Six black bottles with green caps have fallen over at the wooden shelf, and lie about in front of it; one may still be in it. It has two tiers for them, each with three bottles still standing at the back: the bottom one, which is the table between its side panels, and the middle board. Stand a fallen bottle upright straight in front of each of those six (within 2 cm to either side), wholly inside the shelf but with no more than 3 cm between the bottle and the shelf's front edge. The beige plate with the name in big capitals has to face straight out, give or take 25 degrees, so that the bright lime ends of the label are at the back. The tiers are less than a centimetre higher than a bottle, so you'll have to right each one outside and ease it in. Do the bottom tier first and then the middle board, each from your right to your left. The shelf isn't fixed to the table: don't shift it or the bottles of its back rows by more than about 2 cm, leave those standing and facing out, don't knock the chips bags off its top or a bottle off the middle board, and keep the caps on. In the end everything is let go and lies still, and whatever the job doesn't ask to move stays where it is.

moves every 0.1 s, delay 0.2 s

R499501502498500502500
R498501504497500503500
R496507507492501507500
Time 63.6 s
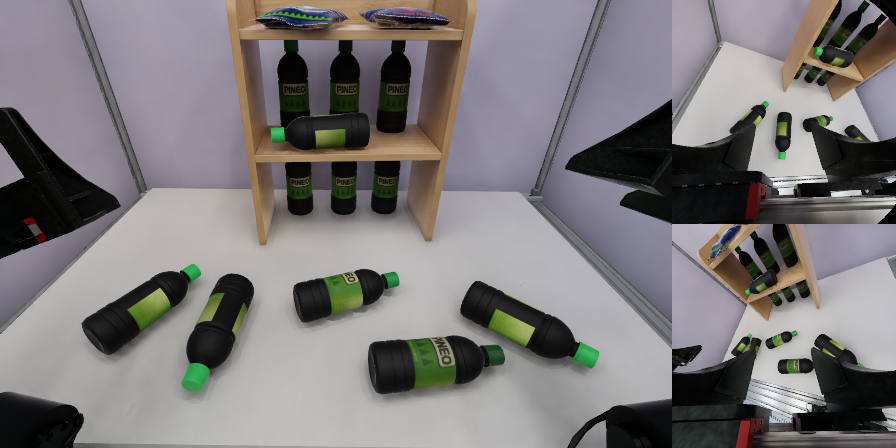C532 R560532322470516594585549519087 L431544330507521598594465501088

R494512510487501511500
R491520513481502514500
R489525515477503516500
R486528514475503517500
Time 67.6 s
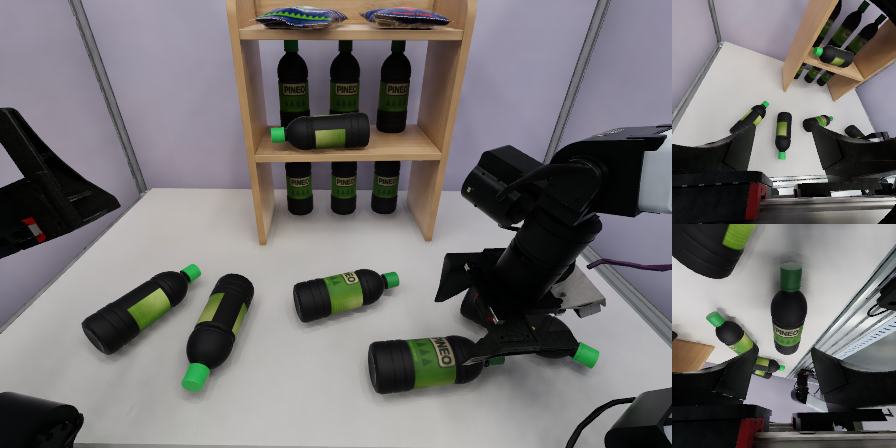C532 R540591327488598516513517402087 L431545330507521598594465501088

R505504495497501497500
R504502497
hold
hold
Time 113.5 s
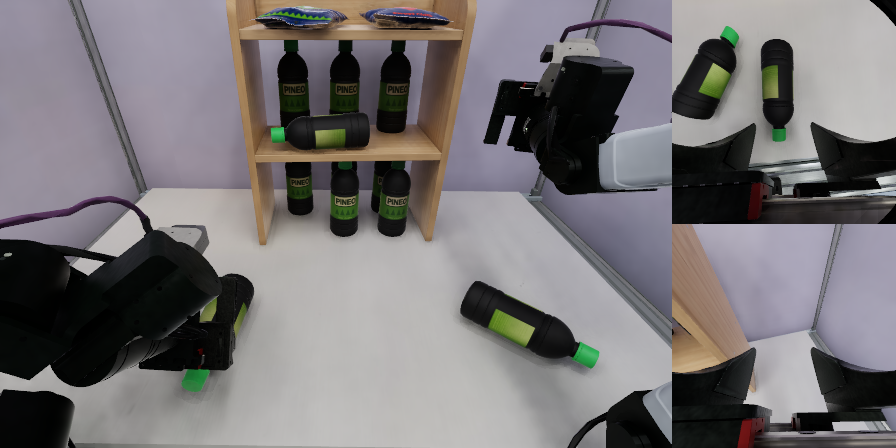C532 R583543403525494597597503475087 L455594328508563577600497492087

L493510497497499505500
L493509498497498505500
L494508499498498505500
L494508499498498505500
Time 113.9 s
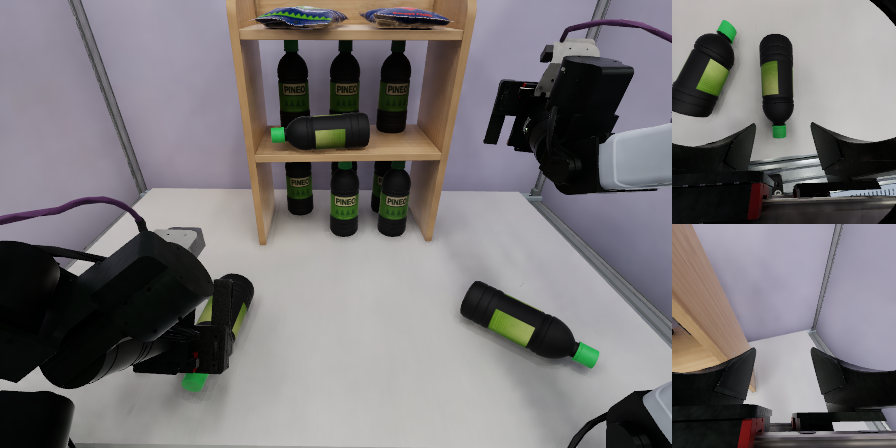C532 R583543403525494597597503475087 L455594327510564576599496491087

L494507500498499505500
L495506500499499504500
L497503501
L498501501
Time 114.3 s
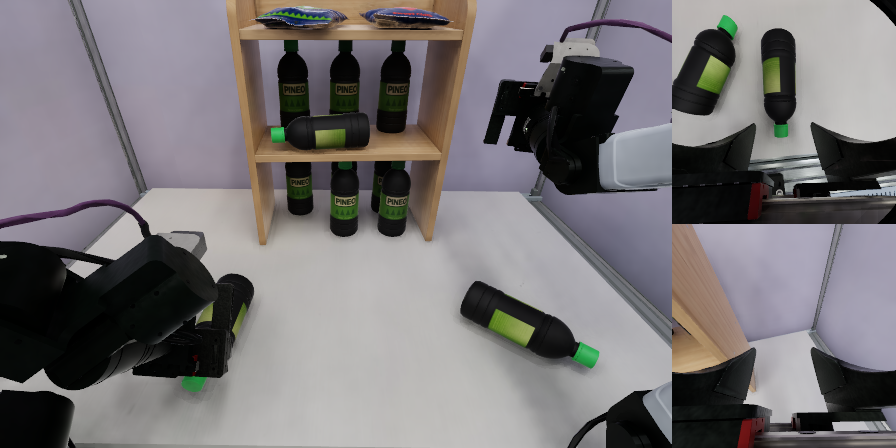C532 R583543403525494597597503475087 L454596327507566575600499491087

hold
hold
hold
hold
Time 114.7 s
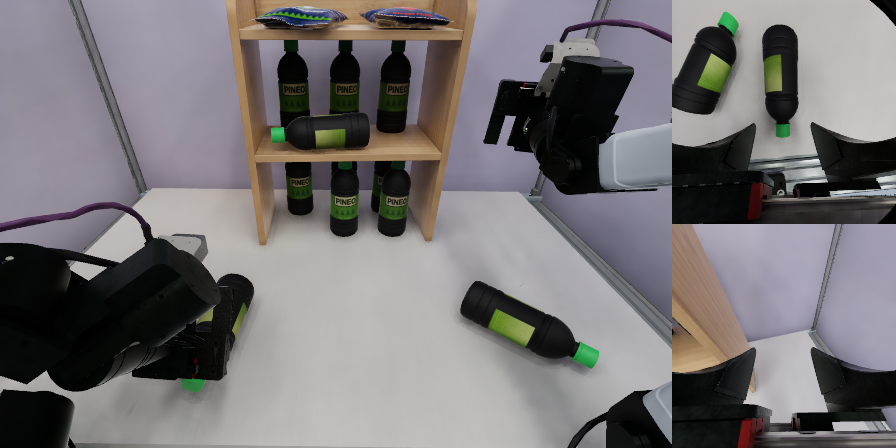C532 R583543403525494597597503475087 L453596327506566575600500492087

hold
L503502502497501497496
L507505503494503494500
L515507509491506487494
L525506513490510480500
L524505523498511476500
L523502527505511475500
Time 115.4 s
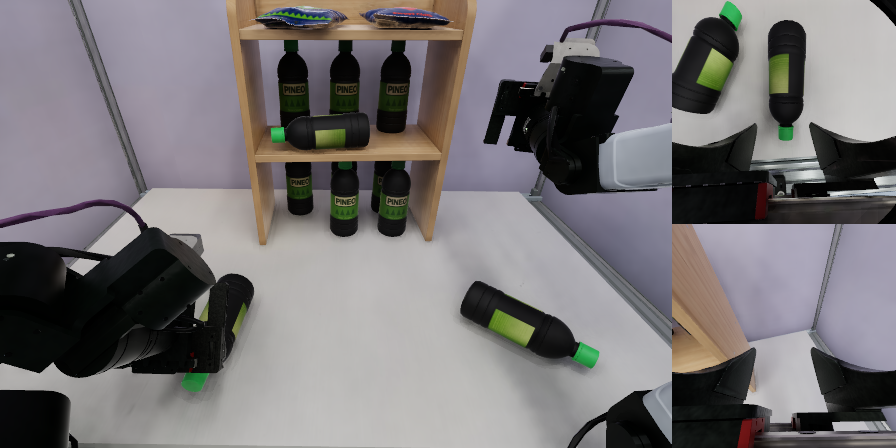C532 R583543403525494597597503475087 L451599329505571571600496496082

L522498523509511480500
L522495520511510485500
L521494518511509490500
L515500516509506493500
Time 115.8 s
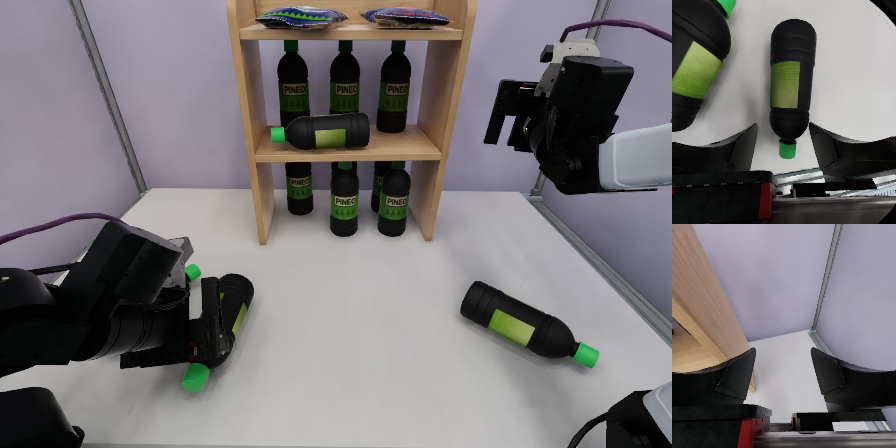C532 R583543403525494597597503475087 L451604334516570569598480498081

L510501515507504495500
L510499514507504495500
L510496513507504495500
L511496511506504495500
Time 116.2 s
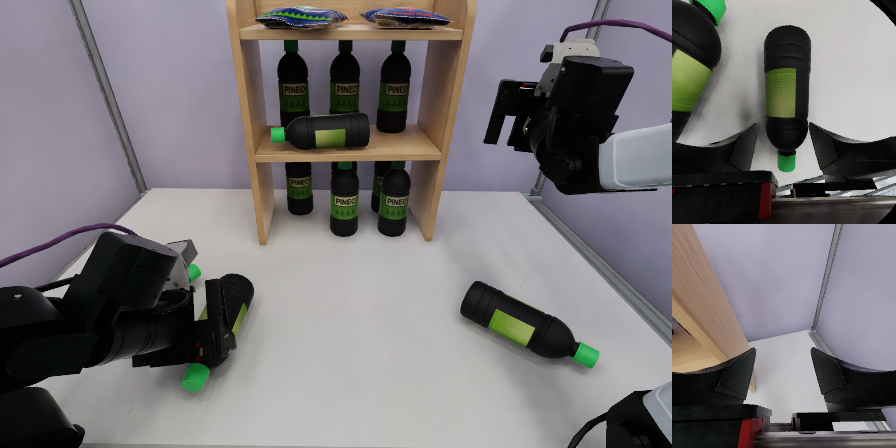C532 R583543403525494597597503475087 L452607337520567571597477495081

L511496510504503496500
L510498509503503497500
L509498508503503497500
L509496508503503497500
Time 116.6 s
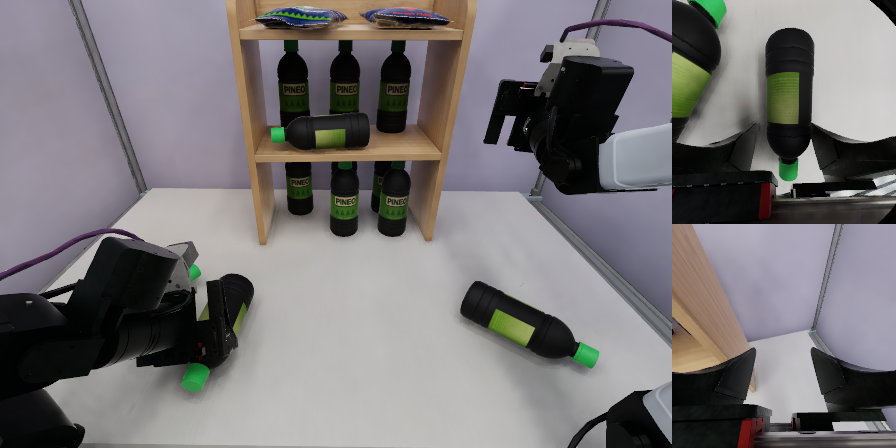C532 R583543403525494597597503475087 L452609339520566572597476495081

L508495506503503497500
L508495504503503497500
L508495503503504497500
L508495503503504497500
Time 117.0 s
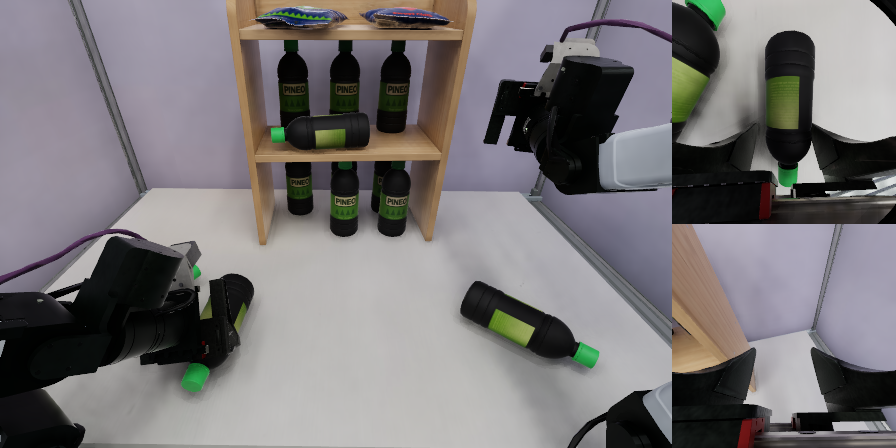C532 R583543403525494597597503475087 L452609340520566573597476496081

L508495503502504497500
L507495502502503497500
L506496502502502498500
L504496502
